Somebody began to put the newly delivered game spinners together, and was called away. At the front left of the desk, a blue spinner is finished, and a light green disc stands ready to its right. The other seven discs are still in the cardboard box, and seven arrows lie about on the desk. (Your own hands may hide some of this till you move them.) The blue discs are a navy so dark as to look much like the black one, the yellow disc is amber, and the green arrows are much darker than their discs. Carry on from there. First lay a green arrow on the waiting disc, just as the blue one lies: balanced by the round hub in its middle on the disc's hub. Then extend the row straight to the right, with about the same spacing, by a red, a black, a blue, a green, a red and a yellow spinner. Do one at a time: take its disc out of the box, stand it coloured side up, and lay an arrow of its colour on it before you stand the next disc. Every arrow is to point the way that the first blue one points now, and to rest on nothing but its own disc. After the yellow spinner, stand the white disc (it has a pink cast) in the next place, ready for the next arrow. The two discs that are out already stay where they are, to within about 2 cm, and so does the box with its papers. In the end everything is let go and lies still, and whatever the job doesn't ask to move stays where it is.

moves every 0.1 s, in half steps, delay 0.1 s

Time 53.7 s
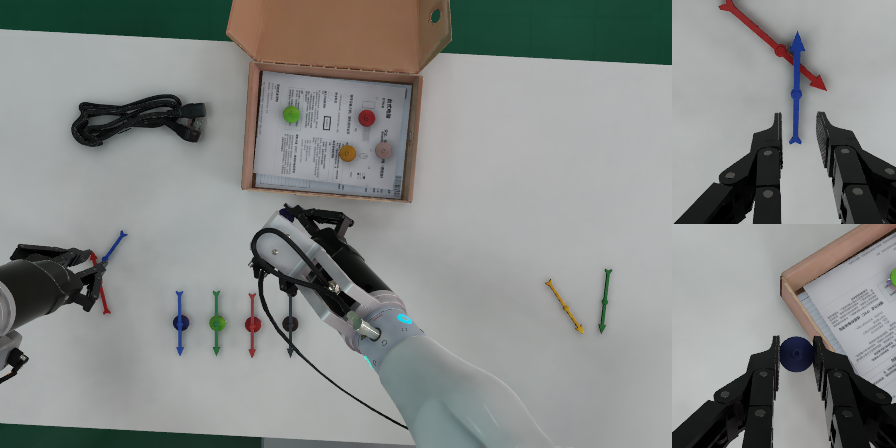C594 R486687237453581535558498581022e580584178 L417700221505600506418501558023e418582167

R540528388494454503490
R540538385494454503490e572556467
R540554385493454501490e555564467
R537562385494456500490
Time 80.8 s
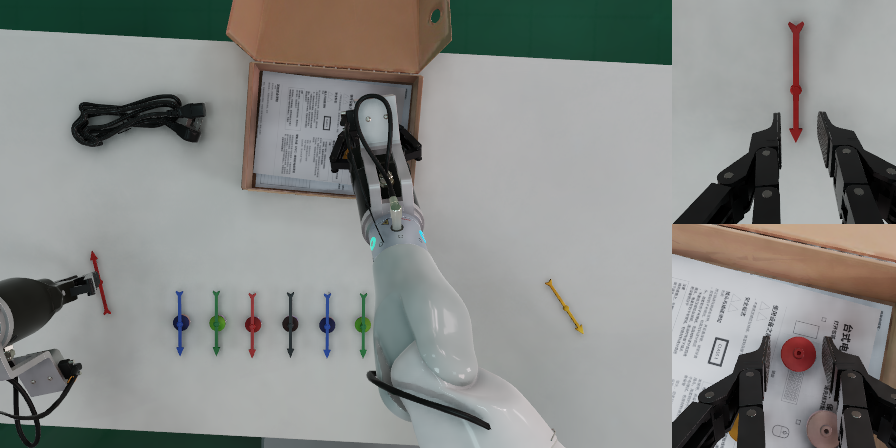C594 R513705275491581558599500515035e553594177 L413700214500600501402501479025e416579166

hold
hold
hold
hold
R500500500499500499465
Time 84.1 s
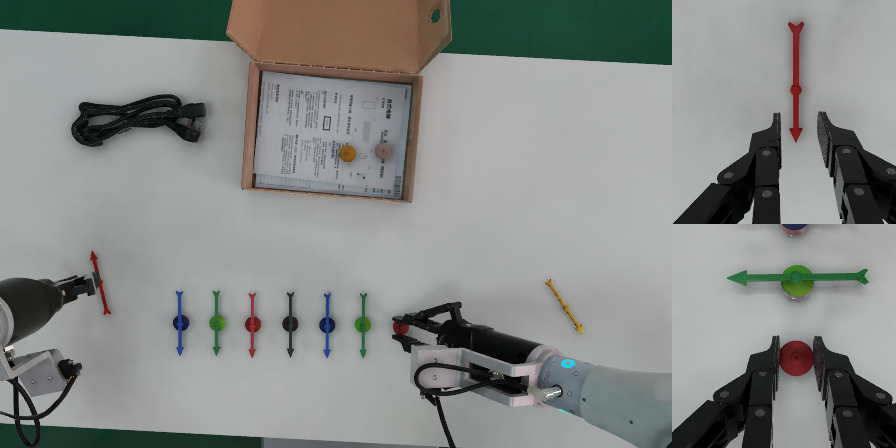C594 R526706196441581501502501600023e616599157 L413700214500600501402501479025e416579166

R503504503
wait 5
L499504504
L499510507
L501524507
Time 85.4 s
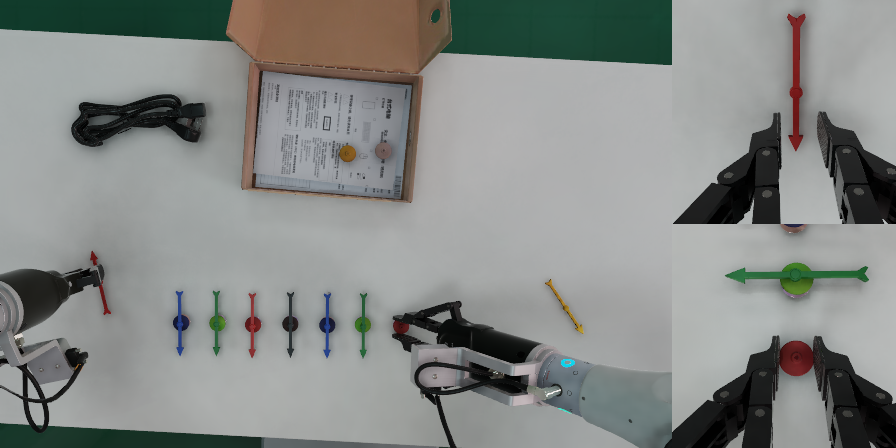C594 R526706197441581501502500600023e616600157 L413707216500600501402500479025e419584168

L503514500
L501506501
hold
hold
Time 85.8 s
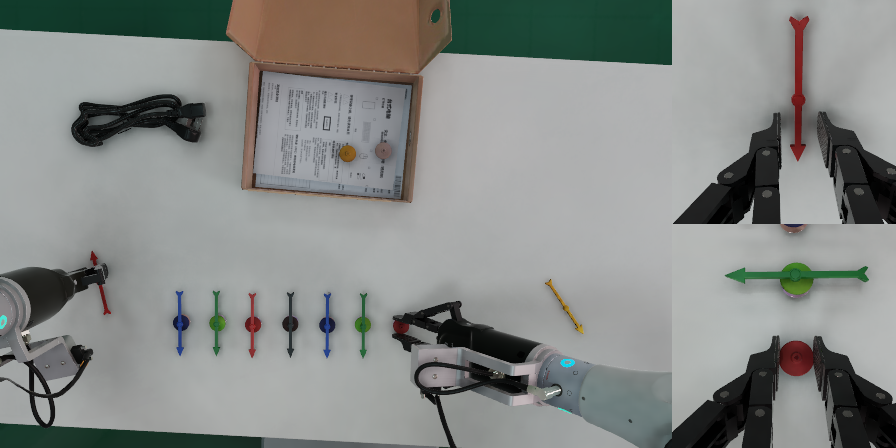C594 R526706197441581501502500600023e616600157 L413709216500600501402500479025e420586169

hold
R501502499500500500515 L500502500500500500476
R501502499500500500515 L500502500500500500476
R501502499500500500512 L497500500500500500485
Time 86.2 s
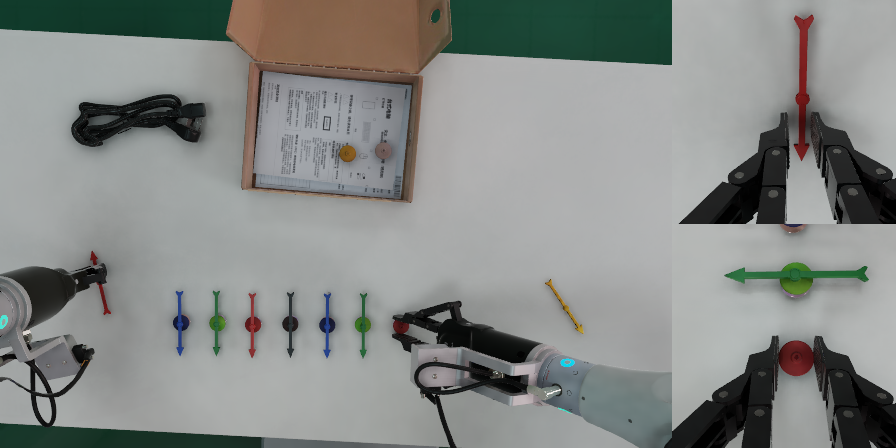C594 R526707196442581501502500600033e616600157 L413709216501600501402501479003e420586169

R496494501 L499500499
R496494501
R496494501
R497496500
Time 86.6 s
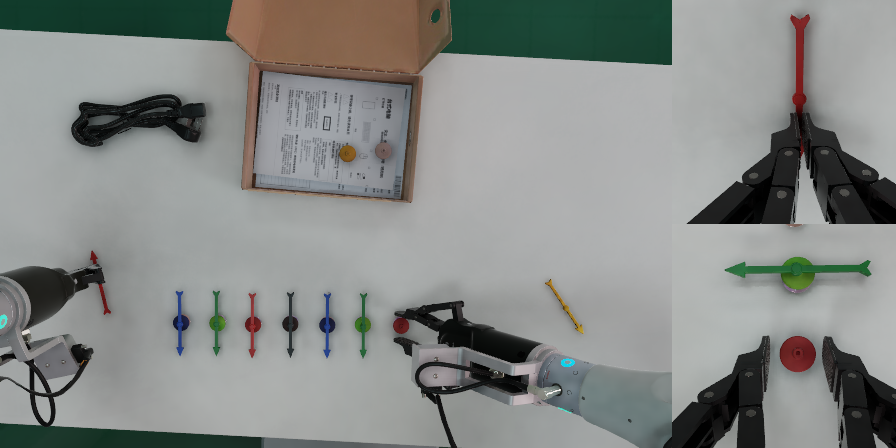C594 R526707196442581501502500600036e616600157 L413709216500600501402501479003e420586168

R503488500501502499500 L506488497500496500498
R507478501 L511476497500492500498
R540472508496512490500 L537462497500472500498
R568468508491522483500 L562456491501452501498
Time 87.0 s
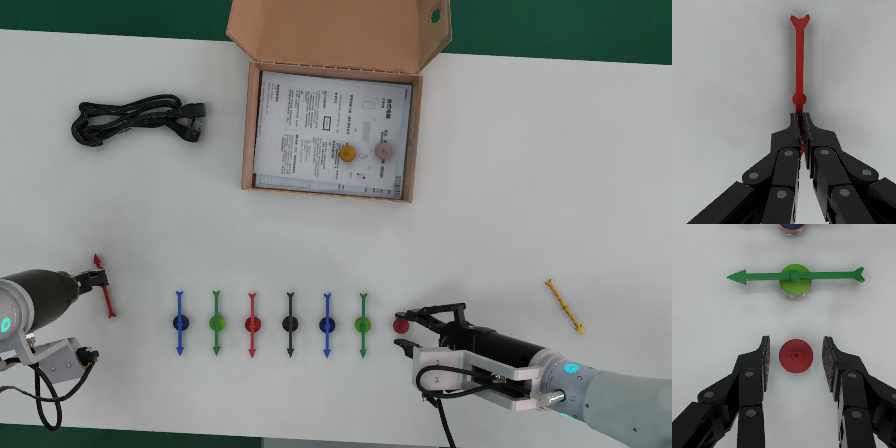C594 R528703197443582502507502600036e618596156 L417706214500600500406500467003e418582168

R596472510487528473500 L585462491501444501498
R568486511491518483500 L554474497503462500498
R572486512491520480500 L561480495503460500498
R551494502489516486500 L544486495501464501498
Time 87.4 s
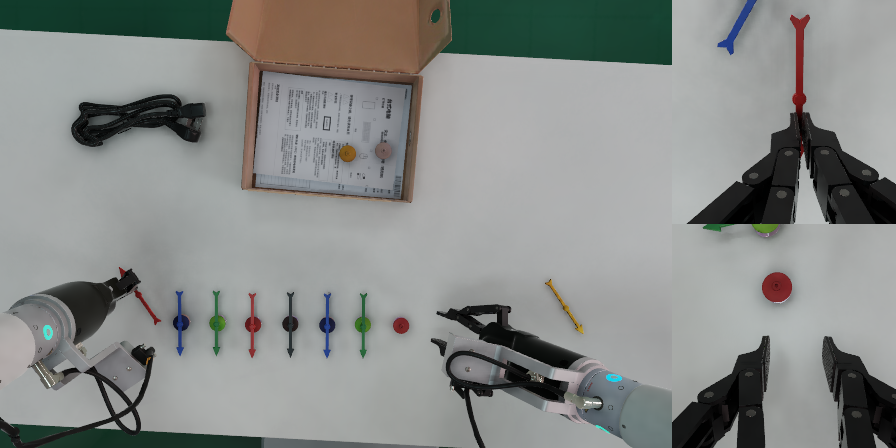C594 R543700198456590503526509596036e620586156 L431701211500600500424500435003e418575167

R571492511491520477494 L569486492501460501498
R544498504493518485494 L548490497501464501498
R567496509491522477500 L578488492501456499498
R593500508488538469500 L595488486501430501498
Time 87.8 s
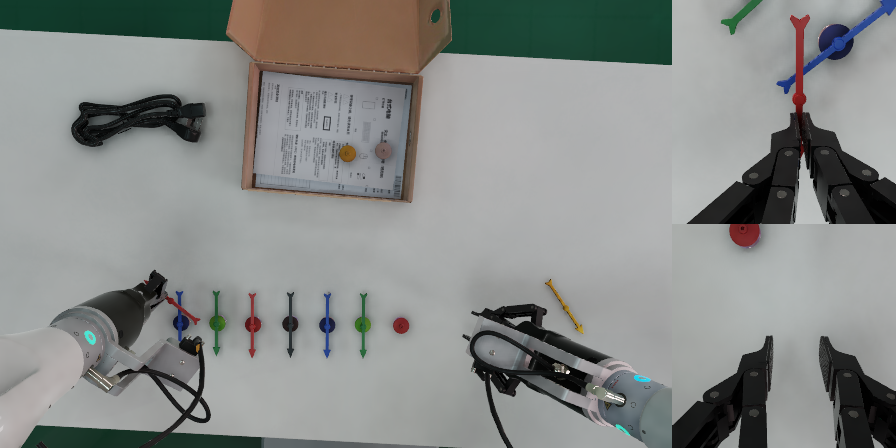C594 R553699199466594503539511591031e618581158 L441699210500600500443500418003e421572168

R615498515490542462500 L623488481500424500498
R613498513494542463494 L627490482501422501498
R615500515497544466494 L626492481501422501498
R599502510493536473500 L627494479501422501498
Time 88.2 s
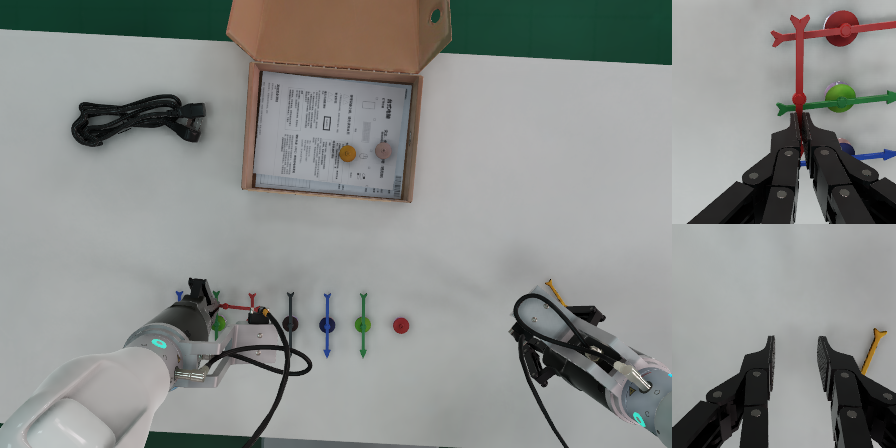C594 R578699201494600503571503570026e613574162 L465698205499600500505500400003e434566173

R584502509486530480500 L629496480501422501498
R551502505486522489500 L627498479501424501498
R528506497490512493500 L626498478501424501498
R508504494494506497500 L623500478503424500498
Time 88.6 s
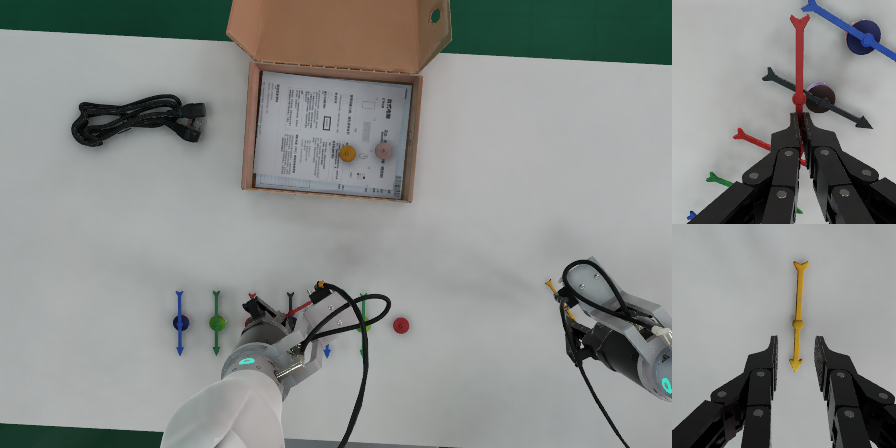C594 R590700203503600496582500558025e609574165 L489698200499600499562500422003e454563177

R503502494 L623500478503426500498
R500502497 L620502478500426500498
L621502479500426500498
L604504476500436500498
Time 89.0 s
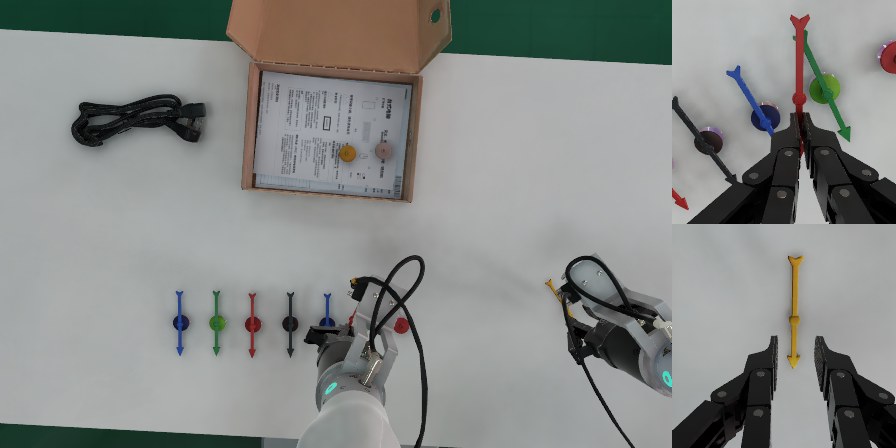C594 R591700203503600495582500557025e607574166 L510698197500600499593500463003e472562176

R501500496 L590506477500446500498
L559504485500464503498
L539502488500480503498
L515502493500492500498e510512498
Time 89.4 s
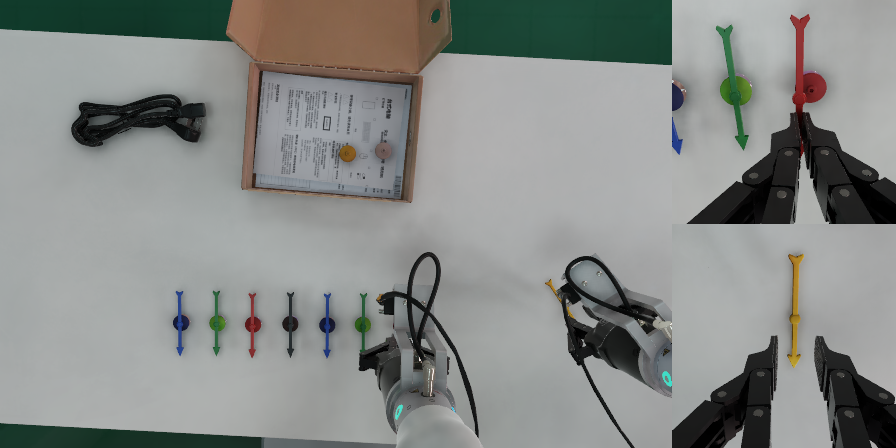C594 R591700203503600495582500557025e607574166 L526699193499600499600501499003e487564173

L504502499e496508504
hold
hold
hold
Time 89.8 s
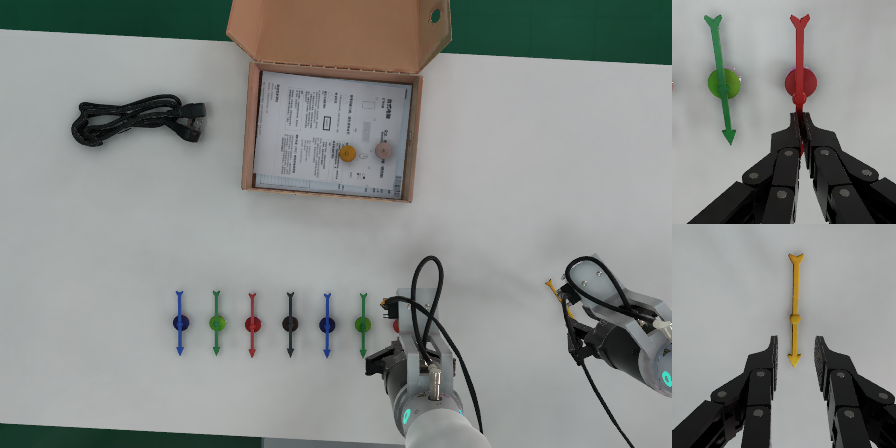C594 R591700203503600494582500557025e607574166 L527699193500600499600500500003e488566173

hold
L501504501
L504508499
L506518497
L507524496
L503524497
L503520497e499528504
